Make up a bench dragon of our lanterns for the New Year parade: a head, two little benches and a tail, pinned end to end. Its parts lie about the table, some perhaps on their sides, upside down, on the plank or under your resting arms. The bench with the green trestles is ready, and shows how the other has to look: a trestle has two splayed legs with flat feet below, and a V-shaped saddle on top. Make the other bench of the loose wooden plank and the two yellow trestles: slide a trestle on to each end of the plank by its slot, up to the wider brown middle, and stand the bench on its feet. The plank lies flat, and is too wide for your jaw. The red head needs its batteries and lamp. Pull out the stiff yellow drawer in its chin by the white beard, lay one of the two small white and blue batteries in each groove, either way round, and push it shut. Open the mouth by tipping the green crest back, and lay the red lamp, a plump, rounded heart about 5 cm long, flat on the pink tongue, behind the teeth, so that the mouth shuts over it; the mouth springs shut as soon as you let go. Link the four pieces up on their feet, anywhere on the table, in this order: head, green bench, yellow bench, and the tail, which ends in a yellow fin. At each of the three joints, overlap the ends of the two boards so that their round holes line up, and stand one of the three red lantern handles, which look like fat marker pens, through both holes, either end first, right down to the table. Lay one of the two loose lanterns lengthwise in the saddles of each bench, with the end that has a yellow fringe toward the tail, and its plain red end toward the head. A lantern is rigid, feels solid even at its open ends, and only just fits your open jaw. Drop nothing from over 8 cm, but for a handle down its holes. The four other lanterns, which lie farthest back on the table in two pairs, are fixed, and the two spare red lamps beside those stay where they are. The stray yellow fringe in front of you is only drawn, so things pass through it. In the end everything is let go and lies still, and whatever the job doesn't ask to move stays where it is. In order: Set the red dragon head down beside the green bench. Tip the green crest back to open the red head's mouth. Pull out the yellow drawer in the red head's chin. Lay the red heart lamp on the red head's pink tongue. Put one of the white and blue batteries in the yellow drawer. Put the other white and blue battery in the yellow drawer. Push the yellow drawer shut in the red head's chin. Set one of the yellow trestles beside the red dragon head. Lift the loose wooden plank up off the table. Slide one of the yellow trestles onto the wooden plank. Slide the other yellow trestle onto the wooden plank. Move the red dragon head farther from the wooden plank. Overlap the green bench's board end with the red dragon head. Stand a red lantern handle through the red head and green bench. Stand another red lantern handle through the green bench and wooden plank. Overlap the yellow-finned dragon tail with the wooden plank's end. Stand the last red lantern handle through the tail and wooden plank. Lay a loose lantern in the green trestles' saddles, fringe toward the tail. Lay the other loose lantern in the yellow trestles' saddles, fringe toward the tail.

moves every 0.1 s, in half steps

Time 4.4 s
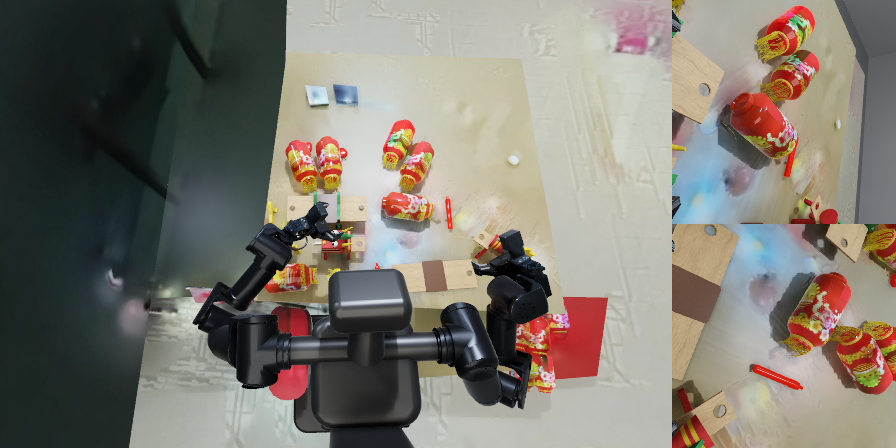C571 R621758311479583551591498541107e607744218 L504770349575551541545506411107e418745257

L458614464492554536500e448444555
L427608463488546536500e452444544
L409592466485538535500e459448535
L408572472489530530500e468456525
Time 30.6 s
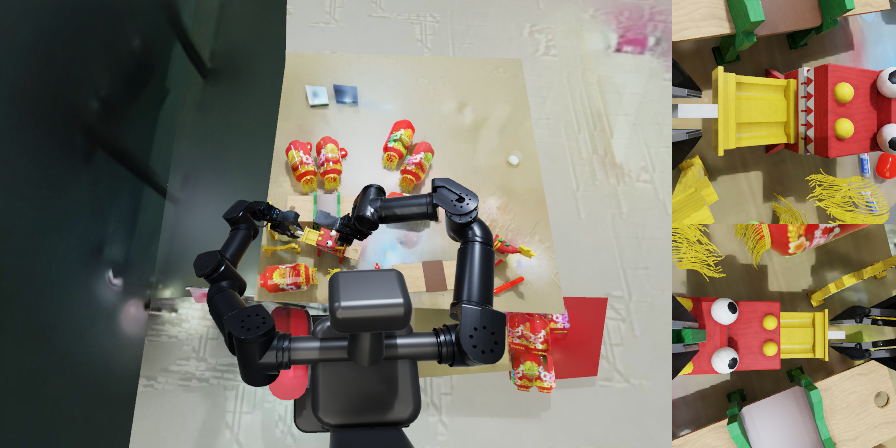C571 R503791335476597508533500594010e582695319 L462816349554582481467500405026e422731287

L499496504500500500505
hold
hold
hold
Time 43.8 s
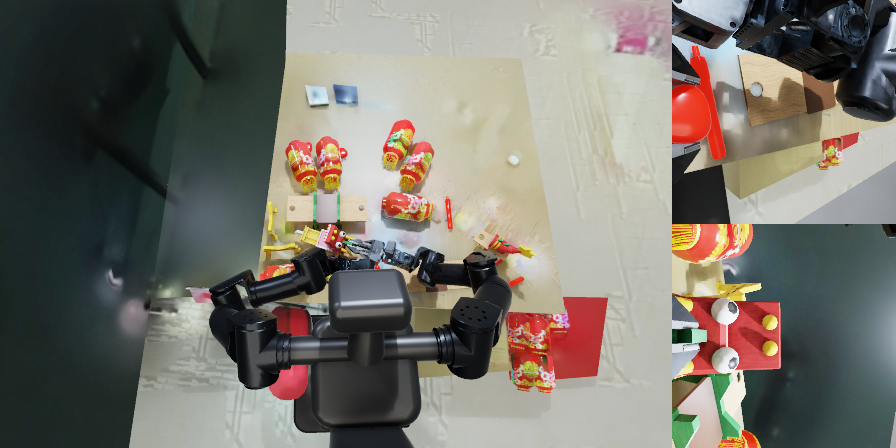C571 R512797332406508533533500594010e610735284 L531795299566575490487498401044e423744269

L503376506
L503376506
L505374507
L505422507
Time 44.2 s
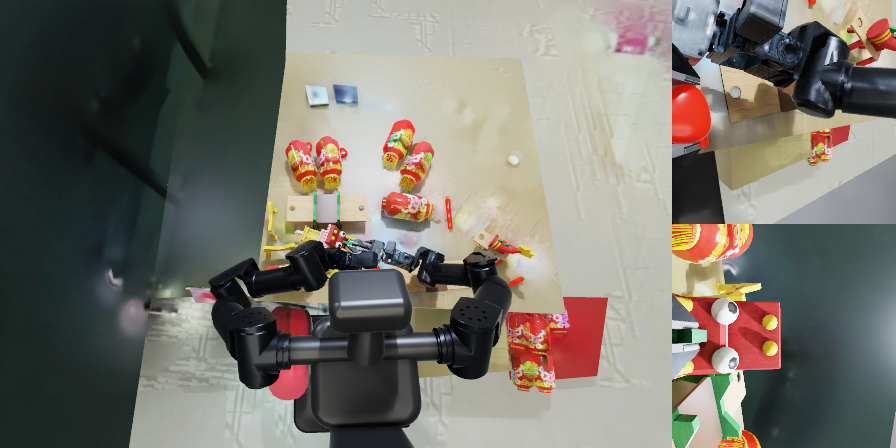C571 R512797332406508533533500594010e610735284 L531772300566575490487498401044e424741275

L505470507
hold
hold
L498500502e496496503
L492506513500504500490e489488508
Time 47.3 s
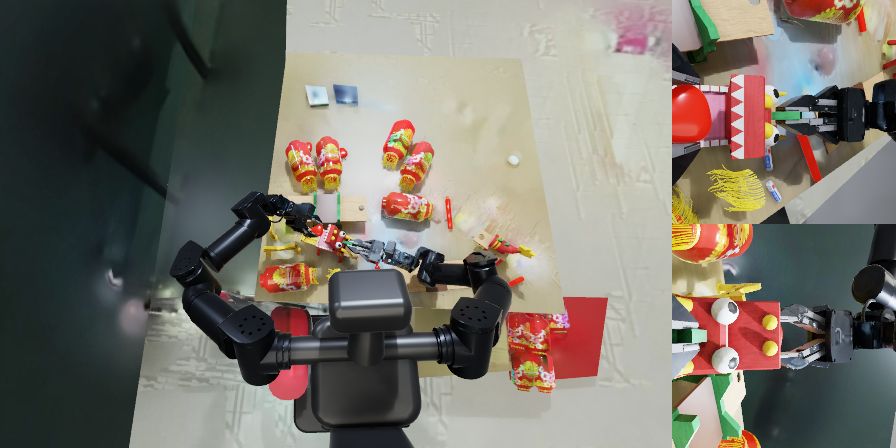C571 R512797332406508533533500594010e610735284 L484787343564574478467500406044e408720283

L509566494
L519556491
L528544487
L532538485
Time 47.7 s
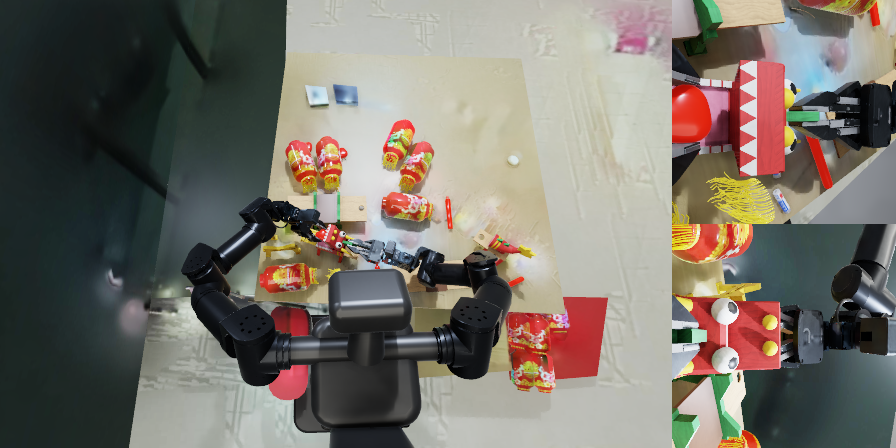C571 R512797332406508533533500594010e610735284 L488799341564574478467500405044e413726284

L530532487
L525530490
L513526494
L507522495
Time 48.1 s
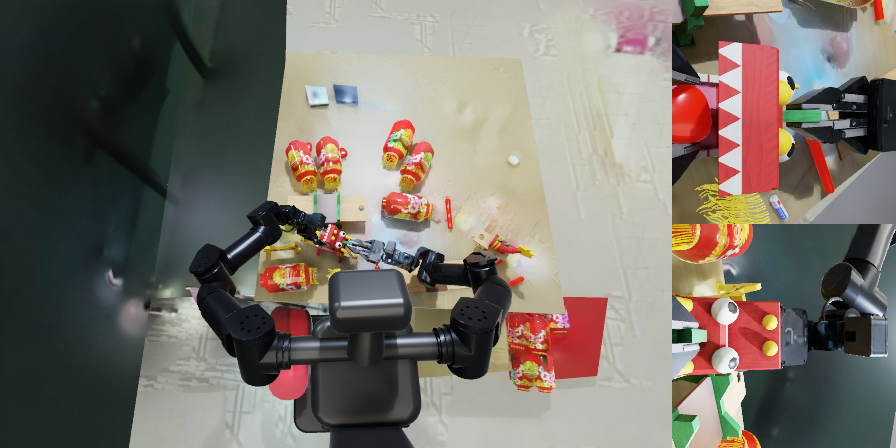C571 R512797332406508533533500594010e610735284 L492805340564574478467500405044e416728285

L504512497
L504504497
L502502500500500500514
L502502500500500500510
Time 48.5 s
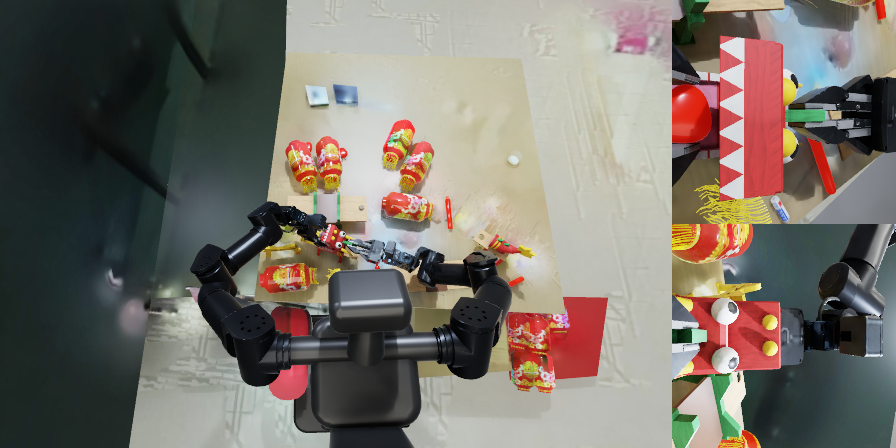C571 R512797332406508533533500594010e610735284 L492806340564574478467500405048e417729285

L502502500500500500508
hold
hold
hold
L483480505
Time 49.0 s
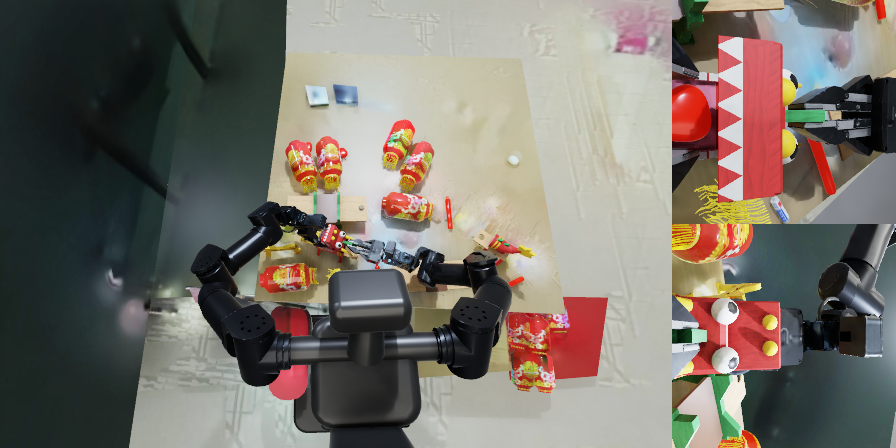C571 R512797332406508533533500594010e610735284 L492805339564574477467499406053e416728285

L463458512
L453444522
L455442523
L447436523
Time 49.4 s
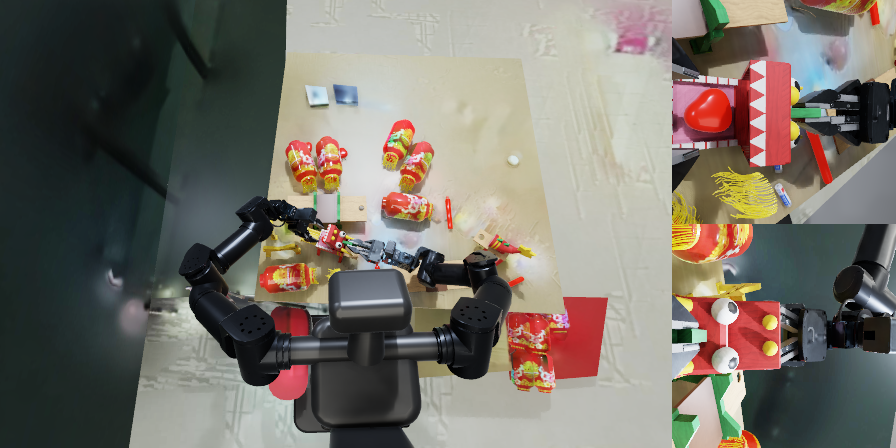C571 R512797332406508533533500594010e610735284 L483796342563574477467499406053e411723284

L437428526
L432420529
L434418529
L432418531
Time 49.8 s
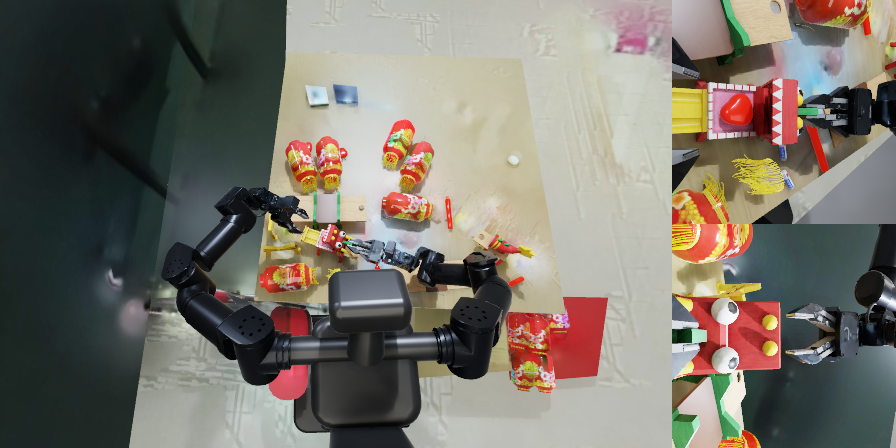C571 R512797332406508533533500594010e610735284 L470781346563574477467499406053e405716283

L432418531
L457450521
L483482511
hold
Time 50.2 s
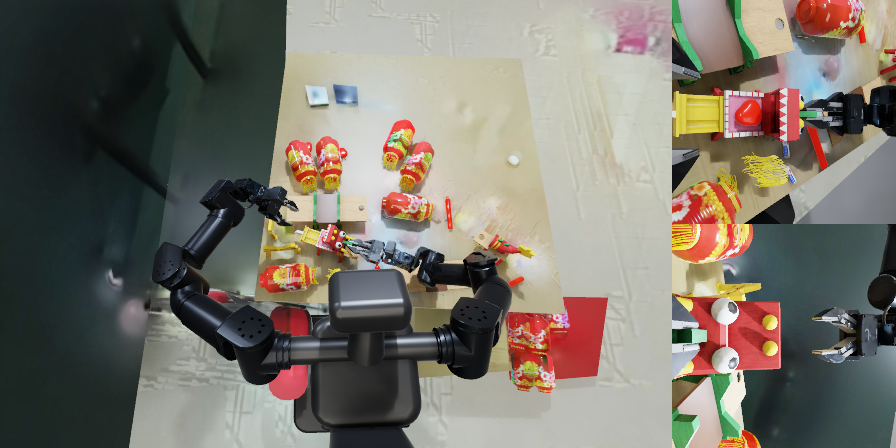C571 R512797332406508533533500594010e610735284 L462773350564574478467500405053e402713282

hold
L519492481505508503500
L540484459509514507500
L552480447511518506500
L533486464507512505500
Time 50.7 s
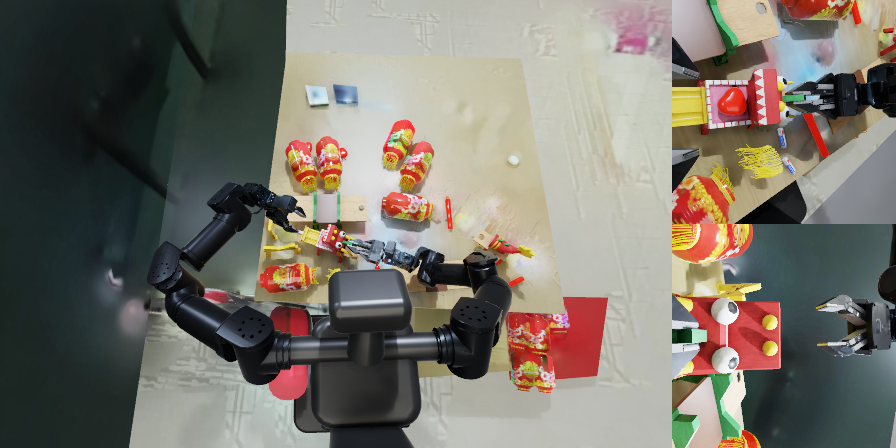C571 R512797332406508533533500594010e610735284 L470770342559578477459503409053e400711280

L533492464507512505500
L541492455509516507500
L550490445509518507500
L548492448509518507493
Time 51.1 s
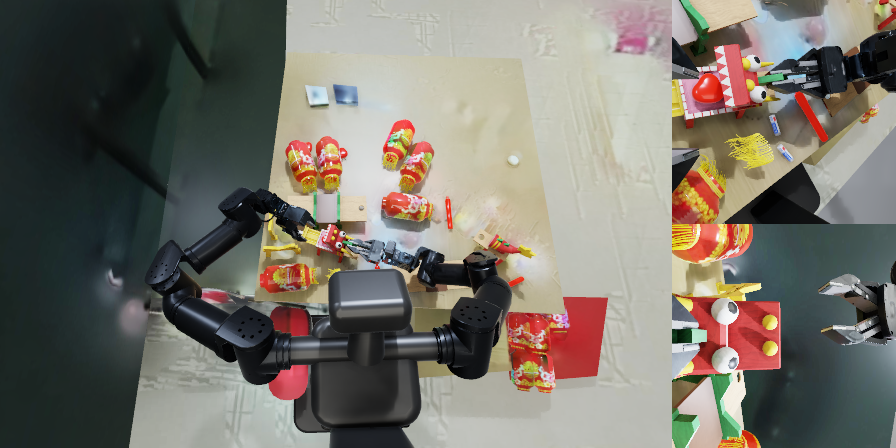C571 R512797332406508533533500594010e610735284 L478769333552582476450506414052e399710279

L550496445509520507493
L545496452509516505495
L547496452509518505500
L549498450509518505500
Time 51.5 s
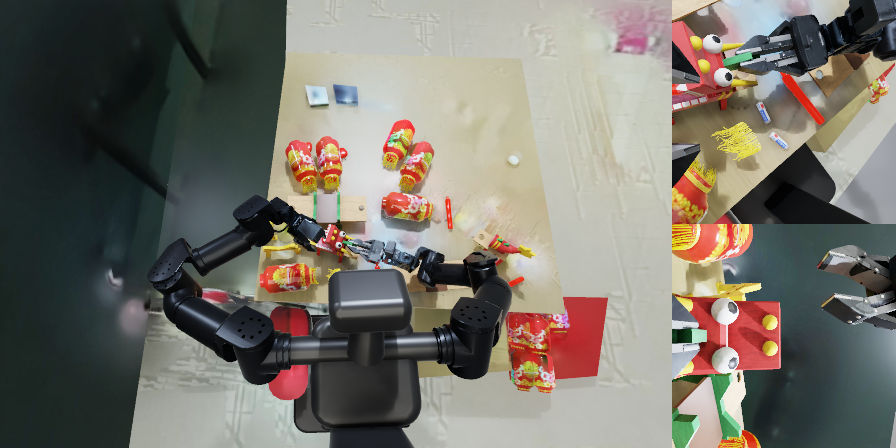C571 R512797332406508533533500594010e610735284 L487769324545586475440509421046e399711280

L554496445507520505500
L552500445507520507500
L554504445507520505500
L552506445507520505500
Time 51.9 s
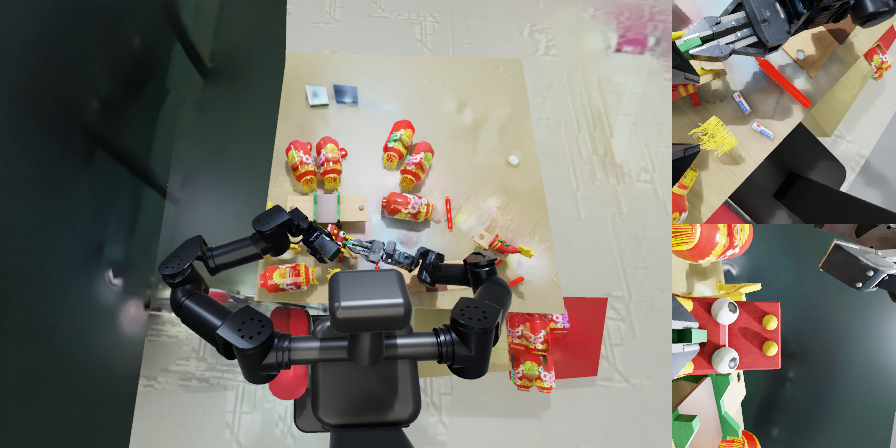C571 R512797332406508533533500594010e610735284 L496770314539589475430510429046e402713282

L548516448505520507495
L547526450505522505495
L545532450505522505500
L536544458505520505500
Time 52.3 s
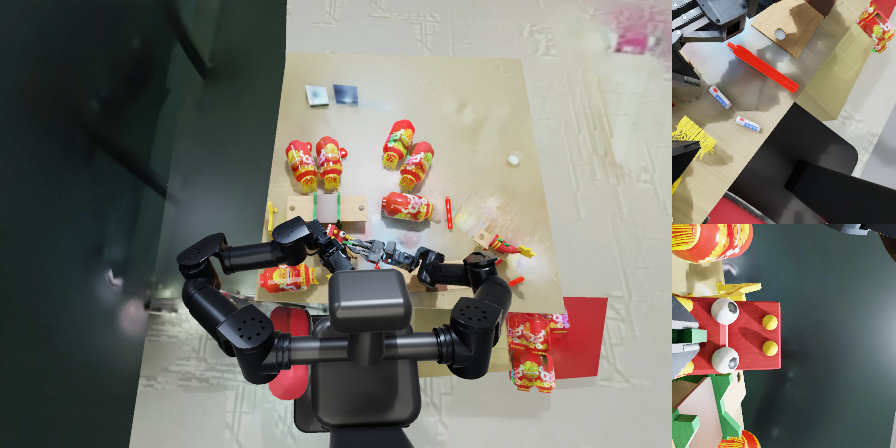C571 R512797332406508533533500594010e610735284 L506776304530592474419510442042e410718288

L531554463503520506500
L525560468503520508500
L522564472503520508494
L517568477501520508494
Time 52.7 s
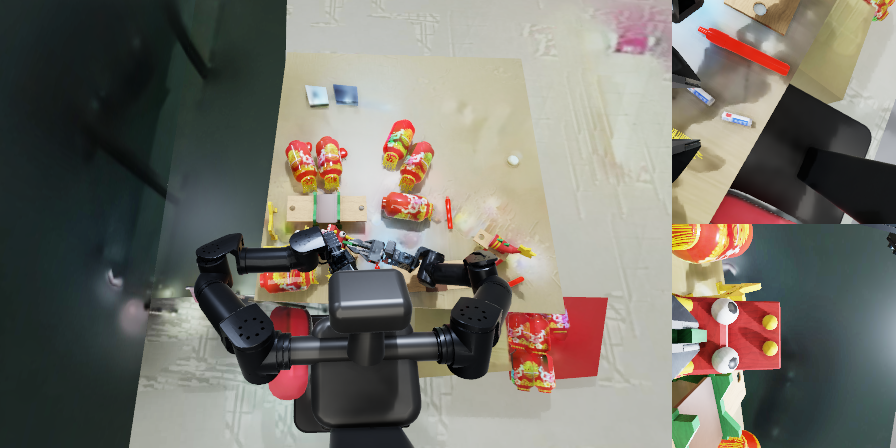C571 R512797332406508533533500594010e610735284 L511788298522594473411507454038e417723291

L511562482501518506500
L512562484503518506500
L512568486503518506500
L512566484501518506500
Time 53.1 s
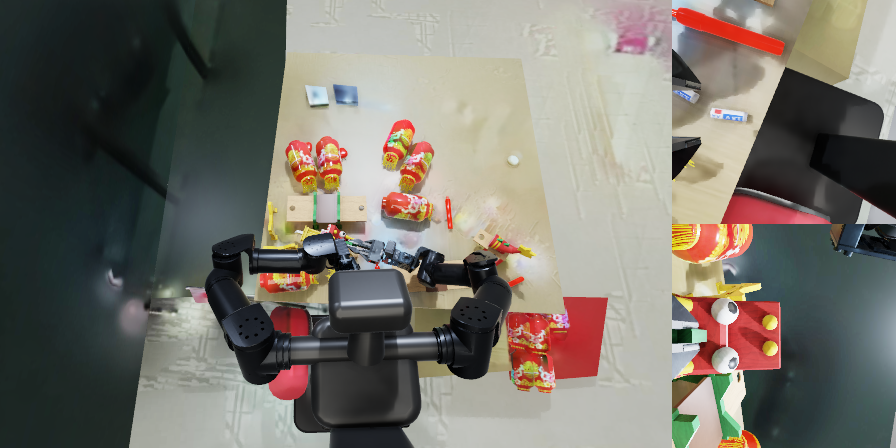C571 R512797332406508533533500594010e610735284 L514802296514595473406505467036e424727293

L504540489501510506500
L505532491501508504500
L505536495501510504500
L505536493501510504500
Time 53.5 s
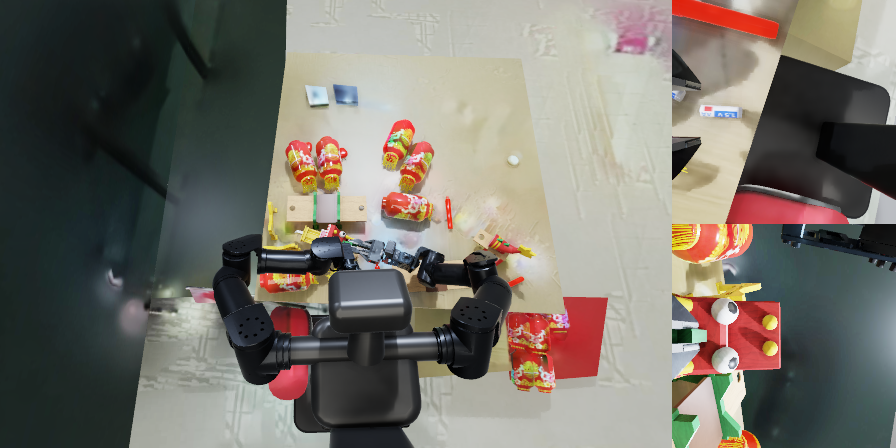C571 R512797332406508533533500594010e610735284 L515809294509596473404502474036e429729294

L505528493500508502500
L505522493500506502500
L503518495500504502500
L503516495500504502500
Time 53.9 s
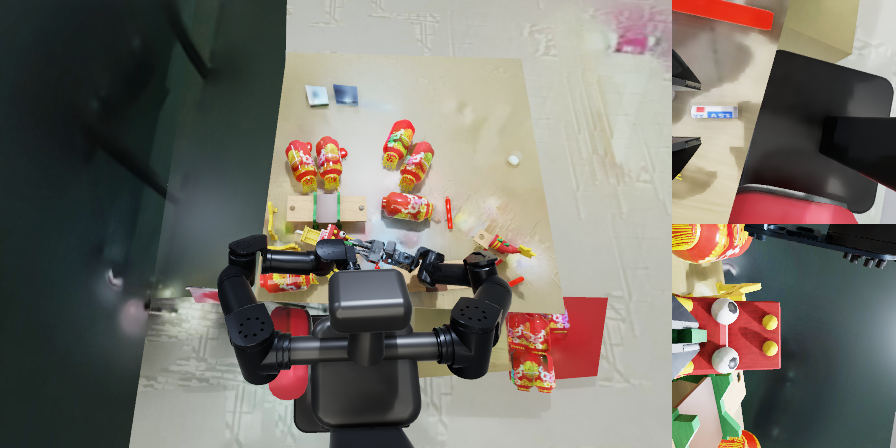C571 R512797332406508533533500594010e610735284 L516814293507596473403501478036e432730294

L502514498500504502500
L504512497
L502512498500504500500
L501512496
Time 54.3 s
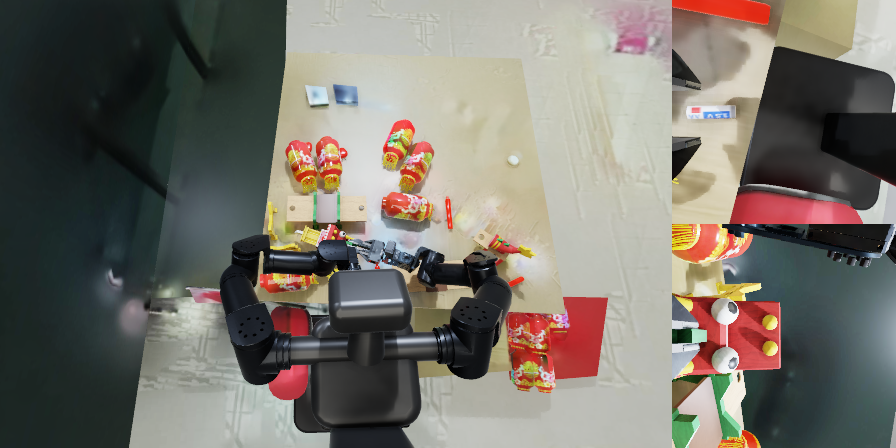C571 R512797332406508533533500594010e610735284 L516816293506596473402500480036e434731295

L502508498
hold
hold
hold
L503524493500498500500
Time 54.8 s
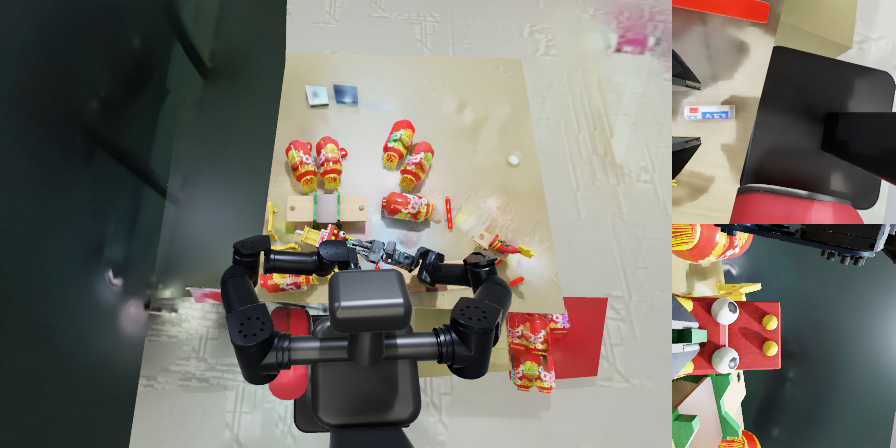C571 R512797332406508533533500594010e610735284 L517818292506596473402500480036e435732294

L506546489500494500500
L503552481
L501548484
L500534488
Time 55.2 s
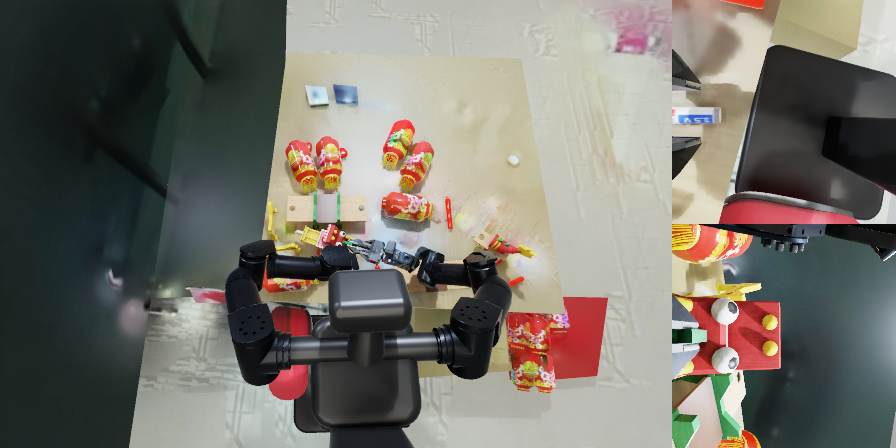C571 R512797332406508533533500594010e610735284 L517827290507596473403500478036e438735292

L499522492
L500510498
L500502498
L502500500500500500464
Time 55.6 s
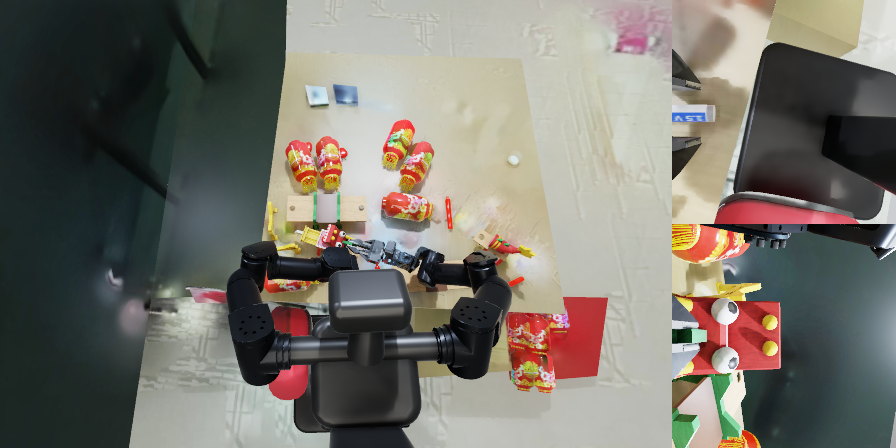C571 R512797332406508533533500594010e610735284 L517829289506596473402500478029e439736292

L502500500500500500464
L500500500500500500477
L500500500500500500488
L500500500500500500487
L500500500500500500487
L500464500500496502490
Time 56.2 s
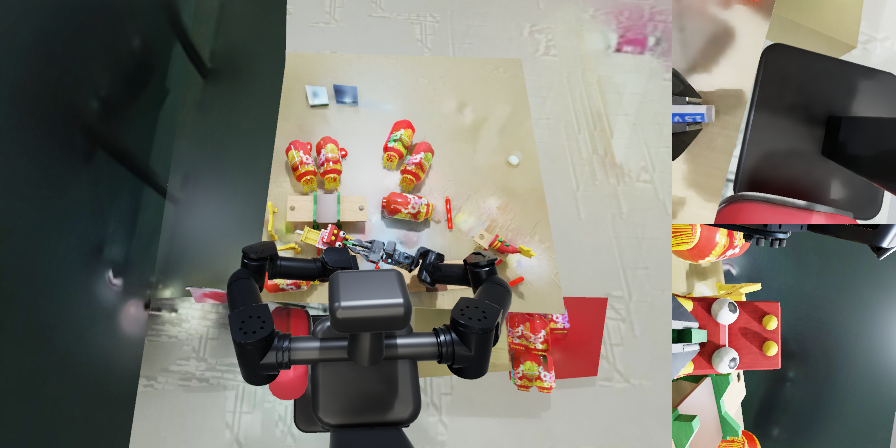C571 R512797332406508533533500594010e610735284 L517828289506596473403499477013e438736292

L500428500500492502490
L505398503504486501490
L503386506505480503490
L507382503504478501490
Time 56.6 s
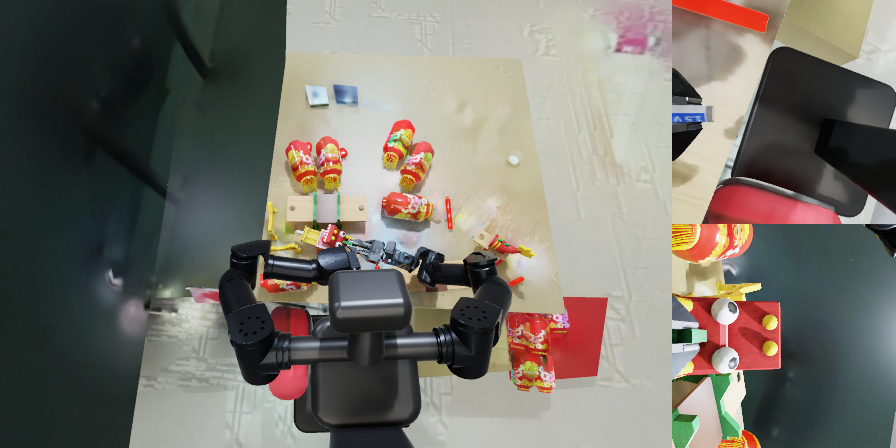C571 R512797332406508533533500594010e610735284 L517808289505597475406496465013e432732293

L505382503507478503490
L499382506507478503490
L498384512506478501490
L479396534506478501490
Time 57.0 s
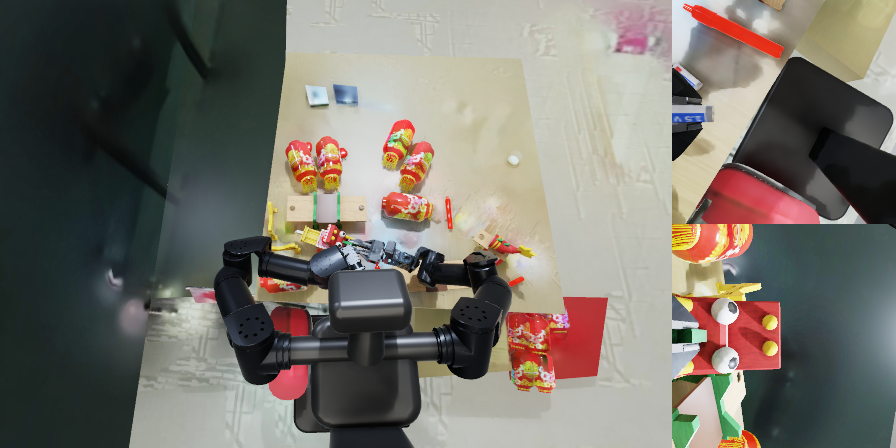C571 R512797332406508533533500594010e610735284 L515786291505598479414494450013e429728295

L463406550506478501490e468440529
L455438560507478503490e461436522
L455464564509484503490
L453478558504484501490
